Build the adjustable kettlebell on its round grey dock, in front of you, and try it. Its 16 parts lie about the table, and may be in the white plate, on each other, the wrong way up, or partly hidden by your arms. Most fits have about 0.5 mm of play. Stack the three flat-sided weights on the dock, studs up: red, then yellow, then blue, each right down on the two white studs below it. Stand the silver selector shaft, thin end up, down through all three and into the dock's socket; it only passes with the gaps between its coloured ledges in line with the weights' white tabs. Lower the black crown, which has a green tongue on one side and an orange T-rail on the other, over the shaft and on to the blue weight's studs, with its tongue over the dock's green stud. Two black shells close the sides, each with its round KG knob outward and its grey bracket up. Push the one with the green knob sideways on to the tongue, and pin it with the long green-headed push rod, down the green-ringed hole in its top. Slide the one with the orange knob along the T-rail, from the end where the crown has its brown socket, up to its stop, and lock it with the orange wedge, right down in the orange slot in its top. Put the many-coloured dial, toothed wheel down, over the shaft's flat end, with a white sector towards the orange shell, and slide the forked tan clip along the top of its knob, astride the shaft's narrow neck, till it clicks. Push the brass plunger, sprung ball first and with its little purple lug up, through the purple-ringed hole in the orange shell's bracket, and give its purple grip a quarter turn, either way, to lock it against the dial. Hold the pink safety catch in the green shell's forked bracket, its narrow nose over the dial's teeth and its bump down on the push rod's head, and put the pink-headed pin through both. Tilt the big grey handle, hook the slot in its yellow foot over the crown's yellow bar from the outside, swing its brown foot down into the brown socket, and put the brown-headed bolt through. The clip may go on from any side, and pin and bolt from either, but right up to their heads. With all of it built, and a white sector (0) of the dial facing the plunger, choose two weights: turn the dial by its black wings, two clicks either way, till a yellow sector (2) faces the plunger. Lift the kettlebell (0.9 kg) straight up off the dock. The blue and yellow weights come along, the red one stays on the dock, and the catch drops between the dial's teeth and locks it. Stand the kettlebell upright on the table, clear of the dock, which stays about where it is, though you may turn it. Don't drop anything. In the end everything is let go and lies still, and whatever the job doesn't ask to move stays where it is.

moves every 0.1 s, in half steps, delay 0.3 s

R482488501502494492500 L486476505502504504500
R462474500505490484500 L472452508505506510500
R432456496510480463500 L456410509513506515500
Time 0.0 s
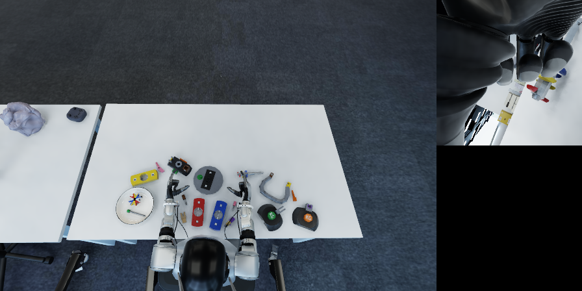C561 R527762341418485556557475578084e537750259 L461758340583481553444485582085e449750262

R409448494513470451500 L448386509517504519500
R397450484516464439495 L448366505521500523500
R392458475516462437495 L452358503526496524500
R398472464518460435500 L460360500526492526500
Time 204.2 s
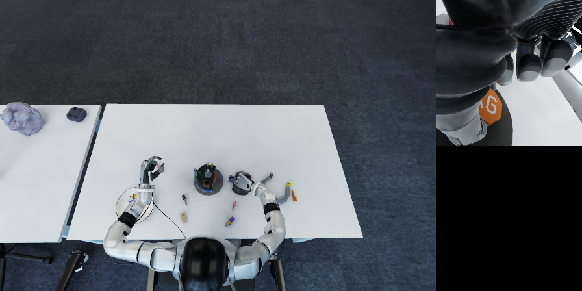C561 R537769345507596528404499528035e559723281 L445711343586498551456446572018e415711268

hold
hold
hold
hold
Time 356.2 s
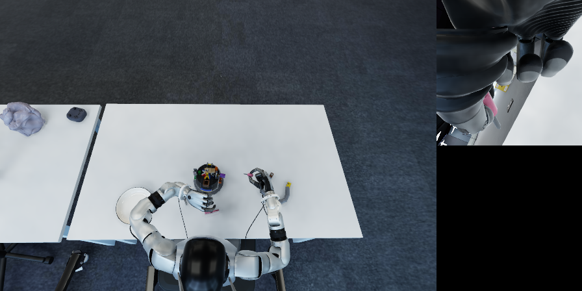C561 R542726338408495539539481590012e564734258 L498731305575566493547439436015e431717291

R539446484539522490492
R523468489524512493492
R512484493512506495492
R504492498
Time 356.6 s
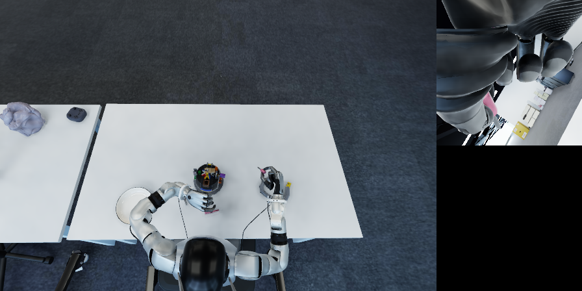C561 R553715337417486554554453570012e563736255 L498731305575566493547439436015e431717291

R502496500
hold
hold
R500496498
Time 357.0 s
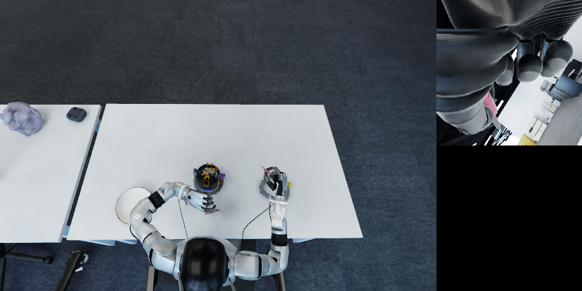C561 R556712336419483556555448565012e562737254 L498731305575566493547439436015e431717291

hold
hold
hold
hold
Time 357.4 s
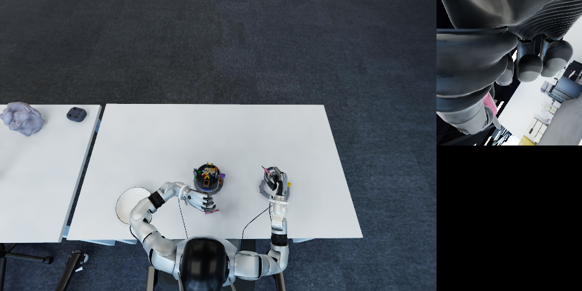C561 R556712336419484556555447564012e562737254 L498731305575566493547439436015e431717291

hold
L502486502490494499500
L502472502480486497500
L498450506460476494500
L495438508445466491500
L485434519437460490500
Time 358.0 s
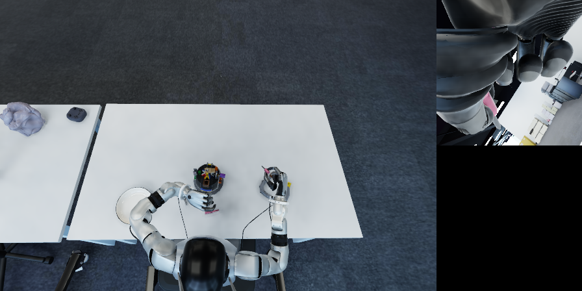C561 R556712336419483556555446564012e562737254 L498730306575566493549438439015e430717291

L480436527435458488500
L472448540435456488500
L469460544433454490500
L465480548433452492505
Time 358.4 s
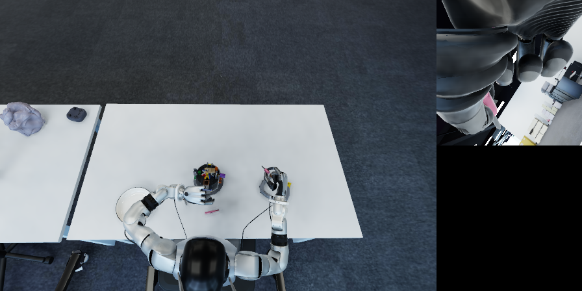C561 R556712336419483556555446564012e562737254 L496721308579561491557423472015e425715287

L465492550433452492505
L465512548435452492500
L467526546435452492500
L470548540436450494500
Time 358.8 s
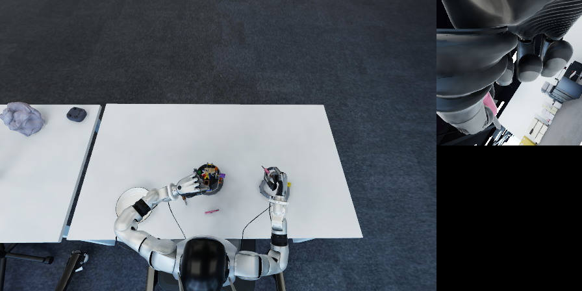C561 R556712336419483556555446564012e562737254 L491714316583555493555419520017e420711281

L474562534436450496500
L479580519434450498500
L483590509434450500500
L487602491434450500500
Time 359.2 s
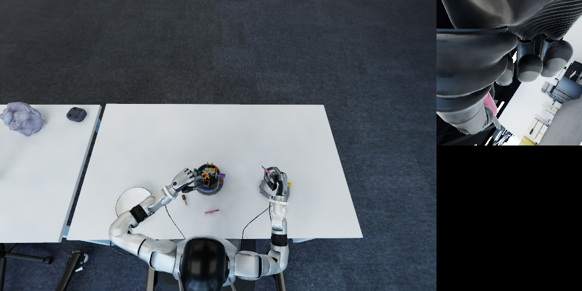C561 R556712336419483556555446564012e562737254 L485718324587549499539433563018e418710277

L493610478436450500500
L499620458436450502500
L503624444436450504500
L505626426436452508500
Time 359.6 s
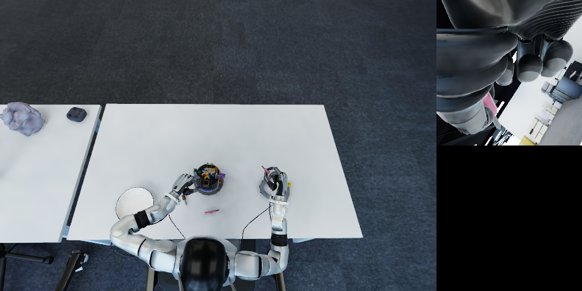C561 R556712336419483556555446564012e562737254 L483732326587549506515463592018e418714276

L505622416438454510500
L505600422451462511500
L504584432461468512500e559582452
L506570460477482509500e538548466
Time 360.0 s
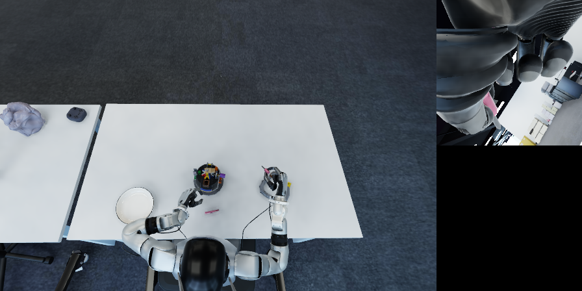C561 R556712336419483556555446564012e562737254 L486753316585552512485501599018e425728276

L511562475490492507500
L507540490
L507520490
L505508490
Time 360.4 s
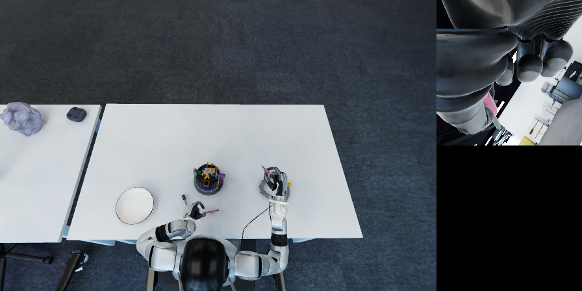C561 R556712336419483556555446564012e562737254 L488766306581558513469522592018e434741270

L505506490
L503506490
L503506488
L504504492
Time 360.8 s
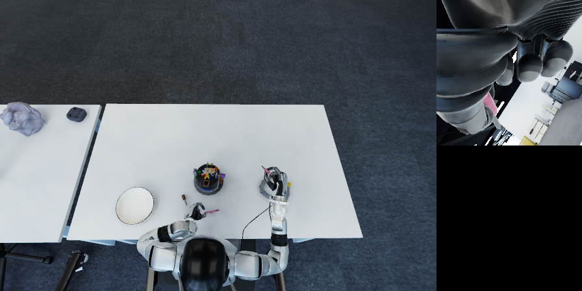C561 R556712336419483556555446564012e562737254 L488769306580559514467521592018e434742270

L504500494
hold
hold
hold
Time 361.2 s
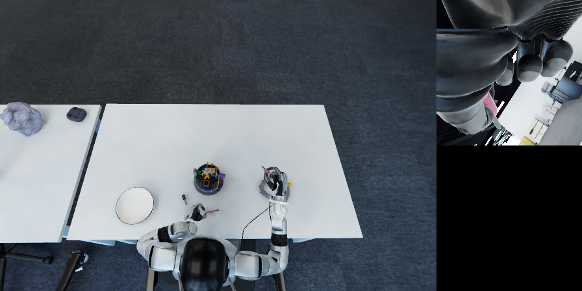C561 R556712336419483556555446564012e562737254 L489770305580559514468522592018e434742269

hold
L504508502
L504508502
L502508502
hold
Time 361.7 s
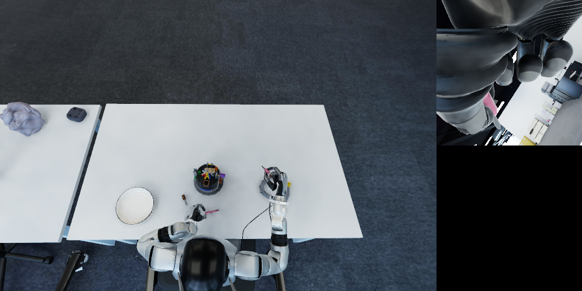C561 R556712336419483556555446564012e562737254 L489770305580559514468522592018e435742269

hold
hold
hold
hold
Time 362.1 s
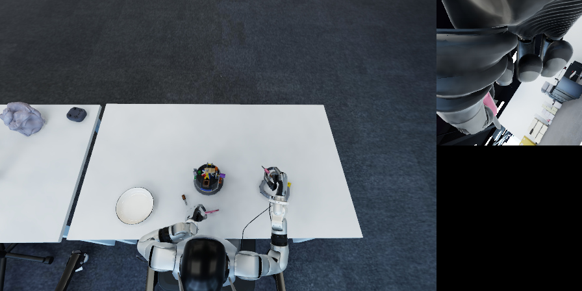C561 R556712336419483556555446564012e562737254 L489771304580559513468522592018e435742269

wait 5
L500502500492506500500
L500502502486514501500
L502508500482516501500
L502512500484514501500
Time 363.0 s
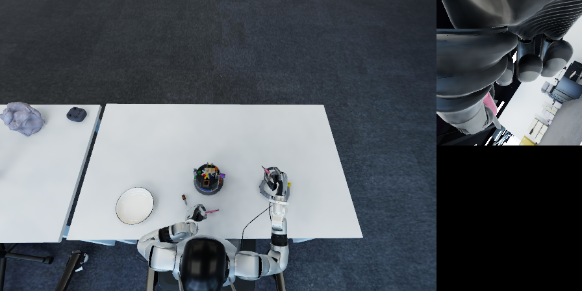C561 R556712336419483556555446564012e562737254 L490771305580559513469522592018e435742270

L508518500488508501491
L510520499494504500491
L508514498496500500486
L502506502500500500489
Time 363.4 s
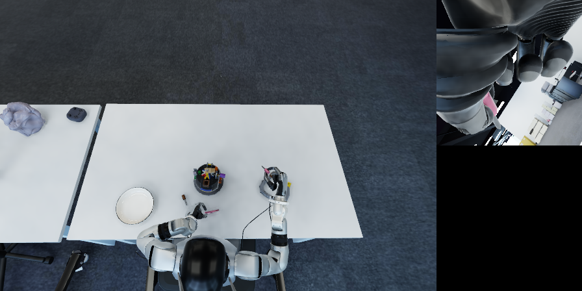C561 R556712336419483556555446564012e562737254 L490772306580560502476528593018e434740274

L500502502500500500495
L498502502500500500495
hold
L496490500
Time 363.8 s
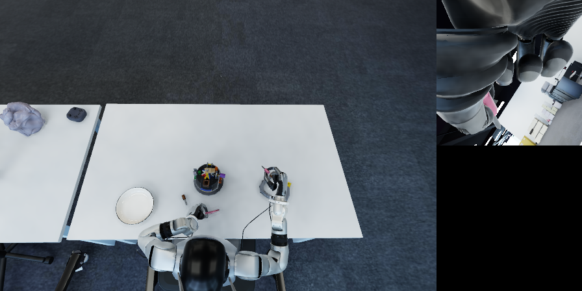C561 R556712336419483556555446564012e562737254 L492774305580560499478531592009e435740274

L496482500
L498464500
L502452500
L502462500
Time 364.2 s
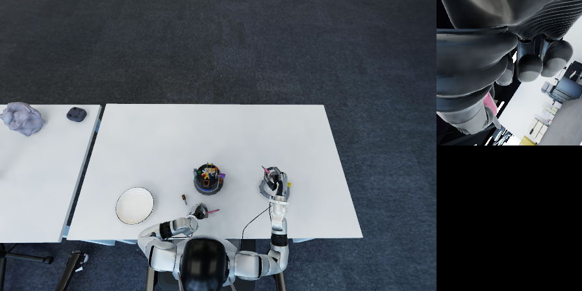C561 R556712336419483556555446564012e562737254 L491774305580560499478530593009e435740274

L500480500
L500492500
L502496500
L502496500
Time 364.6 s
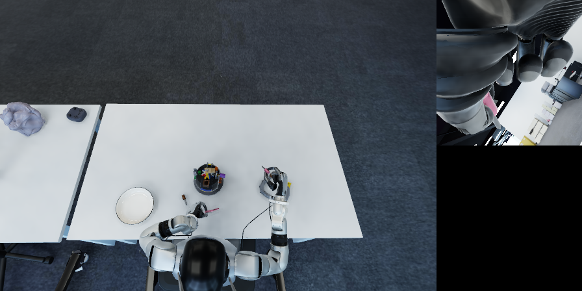C561 R556712336419483556555446564012e562737254 L491768306580560500477530593009e436740275

L502496500
L502496500
hold
hold
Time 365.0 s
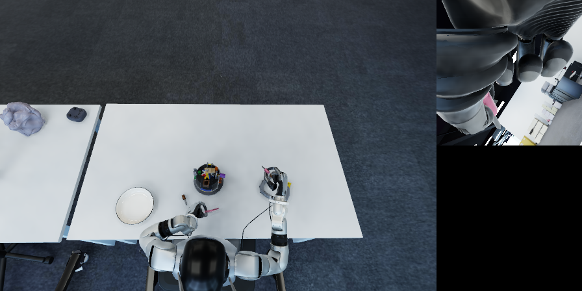C561 R556712336419483556555446564012e562737254 L491768306580560500477530593009e436740275

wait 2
L493480512512506497496
L486460525522510495496
L477426548537522488496
L476406562545530483496
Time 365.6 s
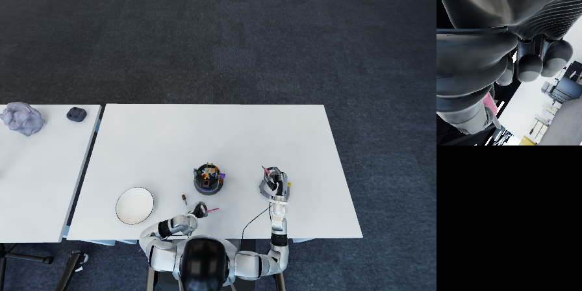C561 R556712336419483556555446564012e562737254 L491767306580560500478530593009e435739275

L473392580547536481496
L479392585543542477496
L468398600539542482496
L461402611539540486496
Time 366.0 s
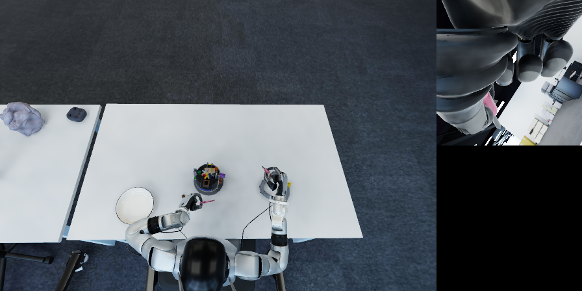C561 R556712336419483556555446564012e562737254 L485755315583555502490511599009e425727278

L451422617534532494496
L441446620530526502496
L442484604521516511496
L441512586515506515496
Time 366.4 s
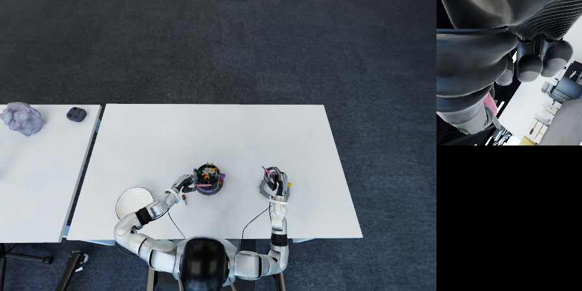C561 R556712336419483556555446564012e562737254 L480739332589546491515491598009e420716279

L457532551509500513496
L470542526505498510496
L483526511504498506496
L486512507
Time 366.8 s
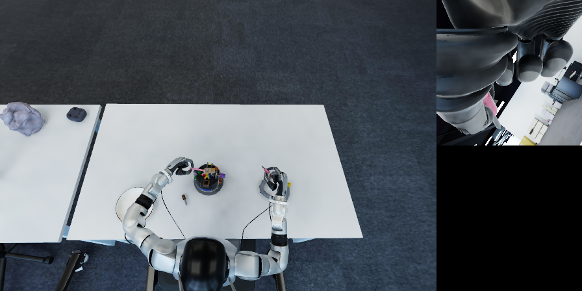C561 R556712336419483556555446564012e562737254 L473737348586549487526480594009e425718286

L488502505
L492500504
L492500504
L492500504
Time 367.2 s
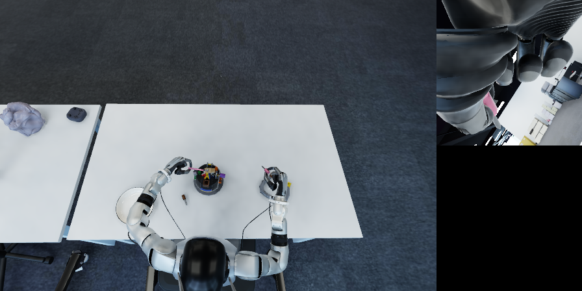C561 R556712336419483556555446564012e562737254 L471741350585551487527479594009e428720287

L492498504
L494498502
L496498502
hold
hold
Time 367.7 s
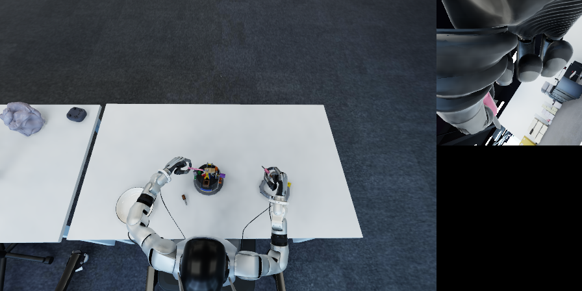C561 R556712336419483556555446564012e562737254 L471741350585552488526479594009e427720287

hold
L500500500498498502496
L502502498498496504496
L502504498496494506496
L504506496496494506496
L502510496496496504496
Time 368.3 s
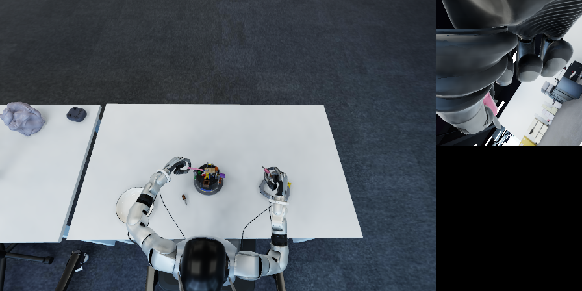C561 R556712336419483556555446564012e562737254 L470741350584553489525479594009e427720287

L502508498
L500508498
L500506498
L502506498
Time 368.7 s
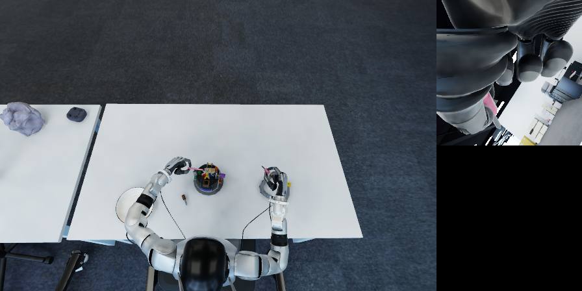C561 R556712336419483556555446564012e562737254 L470741350583555491523481595009e426719286

L502504498
L502504500
L500502500
hold
hold
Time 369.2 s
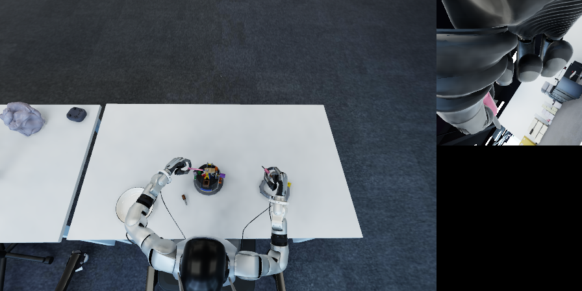C561 R556712336419483556555446564012e562737254 L471742350583555491523481595009e426719286

hold
L500506498
L500512498502500502496
L500514498
L502510500
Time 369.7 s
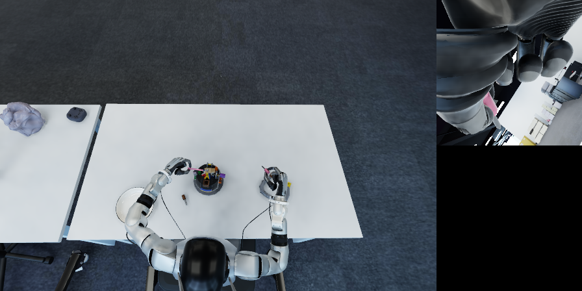C561 R556712336419483556555446564012e562737254 L471742350583555491523481596009e426719286

L502508498
L500506496
L500506496496502500496
L500506496490502503496
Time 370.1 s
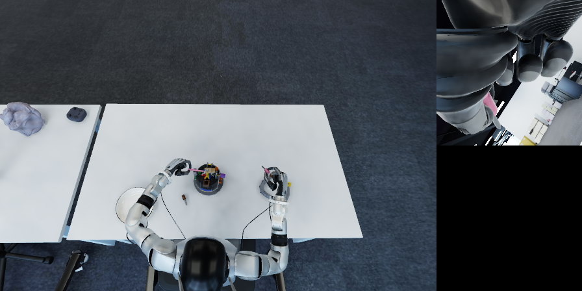C561 R556712336419483556555446564012e562737254 L471744349583556491523481595009e427720286

L500504498478500503496
L500504500468500506496
L500506502460500504496
L500506504456500505496
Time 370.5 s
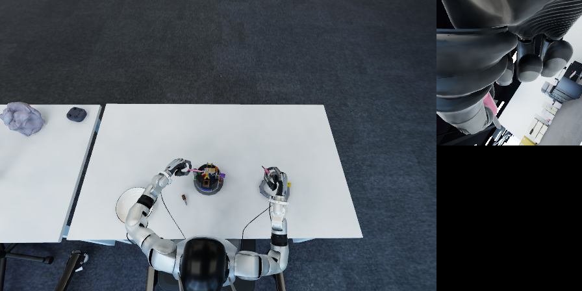C561 R556712336419483556555446564012e562737254 L471744349582556489524482595008e427719287

L498508504456498505496
L498508504458498505496
L498510502468498502496
L498508502478498501496
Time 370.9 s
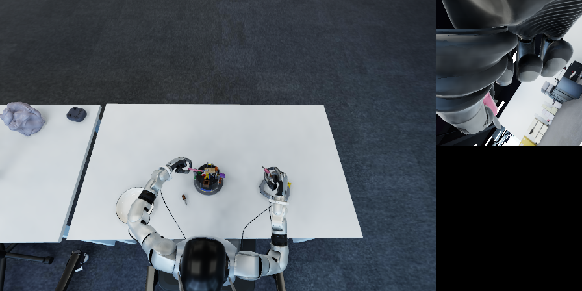C561 R556712336419483556555446564012e562737254 L471744350580556477525504597008e429717290

L498506502488500501496
L500504502
L502506500
L504506500
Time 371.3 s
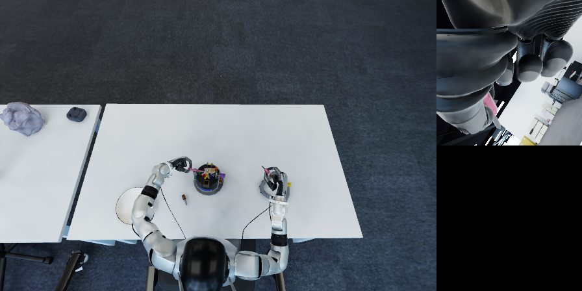C561 R556712336419483556555446564012e562737254 L470746351579553469524521595008e433716294

L504504500
L504504500
hold
hold
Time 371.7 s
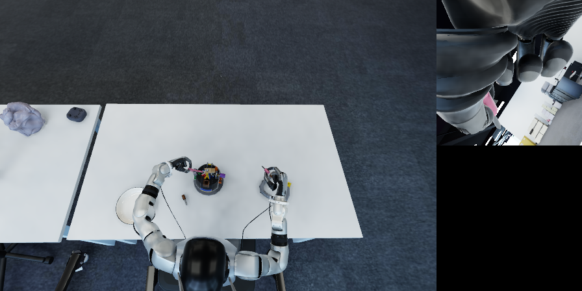C561 R556712336419483556555446564012e562737254 L470747351579552467524522594008e433716294

hold
L504502498500498498496
L504502496
L504502496
hold
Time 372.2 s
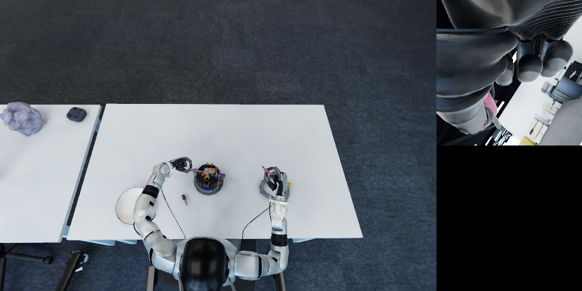C561 R556712336419483556555446564012e562737254 L471747351579552468524522594008e434716294

hold
hold
R476502507501500488492
R455504513505500478492
